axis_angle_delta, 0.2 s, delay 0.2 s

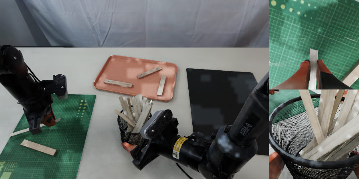R 253 -17 36, 57 69 -45, 77 -64 -1, 87. L 292 238 43, 2 -11 -99, -96 -29 1, 6. Camera -12 -14 483, 70 1 -72, 0 -100 -1

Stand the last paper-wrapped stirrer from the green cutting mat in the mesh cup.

right position: 0.0 0.0 0.0; gripper: 7.8
left position: -0.6 1.4 7.2; rotation: -0.95 -0.32 -0.02 22.7; gripper: 0.0
